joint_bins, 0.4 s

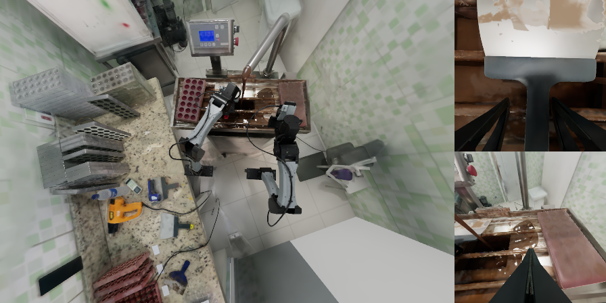R joints 3 58 68 -35 6 3, 331 -227 345, 90 -4 -44, -5 -100 0, 0. L joints -29 112 113 -72 -12 -29, 403 48 213, 39 3 -92, 4 -100 -1, 63. Camera 42 -7 957, 12 4 -99, 6 -100 -3

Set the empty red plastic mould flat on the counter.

129 131 133 122 132 124 39 127 130 142 116 127 128 167
